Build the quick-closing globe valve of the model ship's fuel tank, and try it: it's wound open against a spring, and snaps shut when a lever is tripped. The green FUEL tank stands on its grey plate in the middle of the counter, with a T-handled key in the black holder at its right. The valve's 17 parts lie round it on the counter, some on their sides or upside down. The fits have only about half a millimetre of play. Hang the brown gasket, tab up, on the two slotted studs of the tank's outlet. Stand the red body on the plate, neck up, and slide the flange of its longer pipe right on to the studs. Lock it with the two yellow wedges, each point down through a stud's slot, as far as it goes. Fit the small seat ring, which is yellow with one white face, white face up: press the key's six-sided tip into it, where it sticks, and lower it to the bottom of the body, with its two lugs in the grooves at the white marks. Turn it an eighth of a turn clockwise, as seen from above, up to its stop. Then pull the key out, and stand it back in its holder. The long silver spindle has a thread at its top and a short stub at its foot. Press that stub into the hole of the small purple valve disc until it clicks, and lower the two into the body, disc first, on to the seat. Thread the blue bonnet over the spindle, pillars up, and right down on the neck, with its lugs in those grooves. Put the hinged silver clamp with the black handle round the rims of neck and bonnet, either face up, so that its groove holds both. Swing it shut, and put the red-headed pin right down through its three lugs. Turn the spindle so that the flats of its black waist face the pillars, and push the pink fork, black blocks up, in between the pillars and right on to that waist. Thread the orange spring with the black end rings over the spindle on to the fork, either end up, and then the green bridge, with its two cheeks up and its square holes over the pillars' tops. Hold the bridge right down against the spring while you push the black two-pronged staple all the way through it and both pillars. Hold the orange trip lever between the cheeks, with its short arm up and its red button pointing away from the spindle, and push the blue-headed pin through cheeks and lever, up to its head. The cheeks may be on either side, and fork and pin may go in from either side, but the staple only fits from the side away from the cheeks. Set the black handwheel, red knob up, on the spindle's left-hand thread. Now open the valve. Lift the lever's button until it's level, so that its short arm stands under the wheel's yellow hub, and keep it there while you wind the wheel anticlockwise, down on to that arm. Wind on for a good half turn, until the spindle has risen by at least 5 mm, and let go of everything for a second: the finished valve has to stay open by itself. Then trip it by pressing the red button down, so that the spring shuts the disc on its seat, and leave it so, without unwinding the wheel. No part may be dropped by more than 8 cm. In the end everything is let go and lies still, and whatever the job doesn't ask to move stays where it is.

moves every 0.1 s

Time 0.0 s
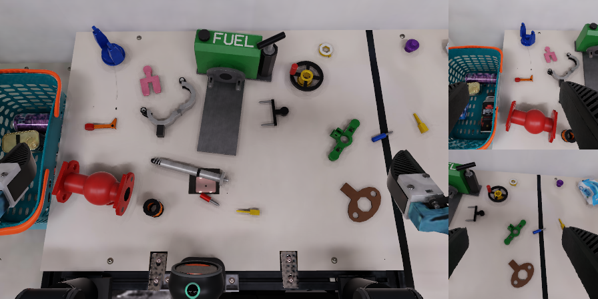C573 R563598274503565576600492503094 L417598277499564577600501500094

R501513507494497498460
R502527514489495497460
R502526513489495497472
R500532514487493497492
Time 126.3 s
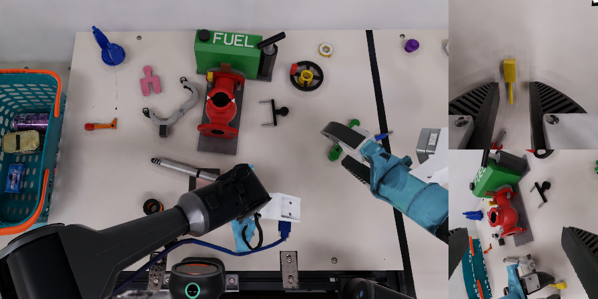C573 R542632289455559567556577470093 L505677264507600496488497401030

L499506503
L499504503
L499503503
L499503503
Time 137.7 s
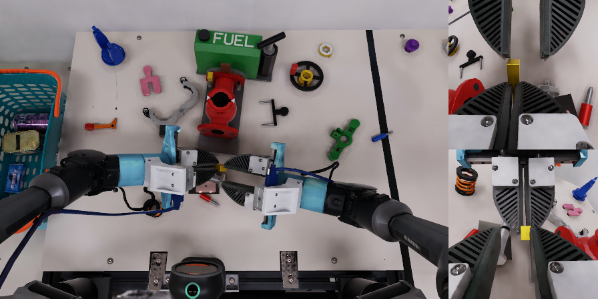C573 R494657281412538529511457589028 L489662288582554517489544411003

R497497506 L504497496
R497497506 L504497496
R498497506 L504497496
R498498505 L504497495500502498497
R498498504 L504497495500502498497
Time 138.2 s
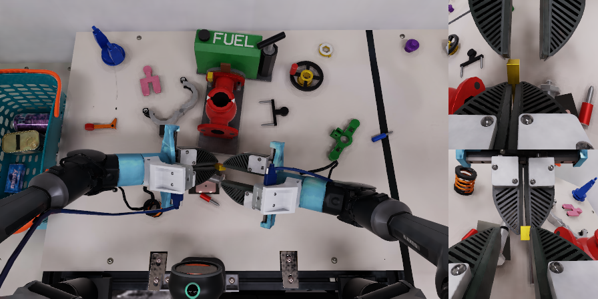C573 R493657282412538529510456589028 L489663288582554517490544411003

R499497504 L505497495500503498497
R499498504 L505497495500503498497
R499498504 L505497495500503498497
R499498504 L505497495500503498497
R499497504 L505497495500503498497
R499497504 L505496495500503498497
R499497504 L505496495500503498497
R499497504 L505496495500503498497
R498497506501500501500 L505496495500503498497
R496498509501499502500 L505496495500503498497
R495499510 L505496494500503498497
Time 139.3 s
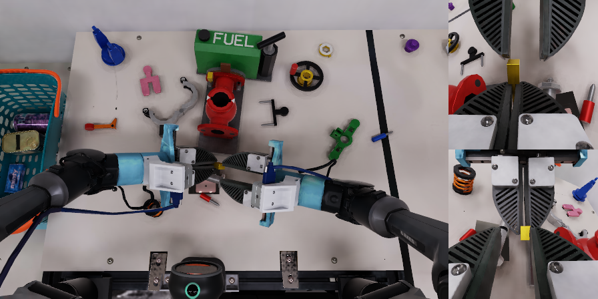C573 R493658283412538528510456589028 L488663289582555518491543410003

R495499510 L506496493500503498497
R496497508 L508495491500504498497
R498497507 L509494490500505497497
R498496506 L509493489500505497497
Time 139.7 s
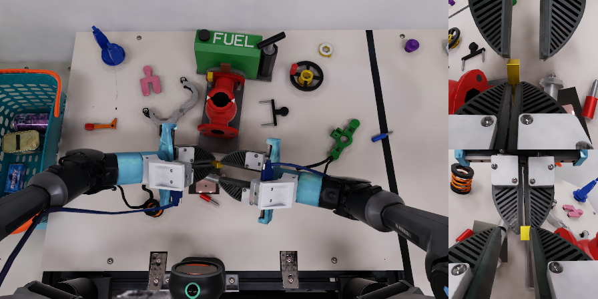C573 R492659284412538528509456589028 L487664290581556519491543410003

R498496506 L510493489500505497497
R499496505 L510493489500505496497
R499496505 L510493489500505496497
R499496505 L510493489500505496497
R499496505 L510493489500505496497
R499496505 L510493489500505496497
R499496505 L510493489500505496497
R498496505 L510493488500505496497
R499496505 L510493489500505496497
R499496505 L510493488500505497497
R499496505501500502473 L510493488500505497497
R499496505501500502473 L510493488500505496497
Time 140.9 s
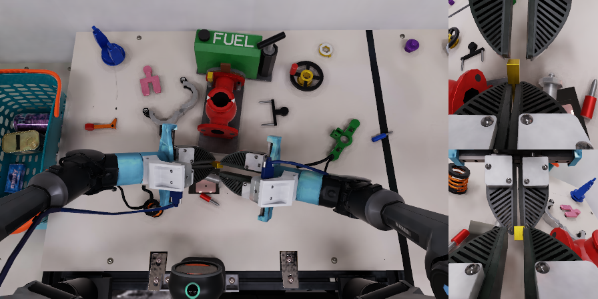C573 R492658285412537529510455589007 L487664290581556519491543410003

R498497502500499501486 L510492490500505496497
R498498500 L510492489500506496497
R498497501 L510492489500505496497
R498497501 L510492490500505496497
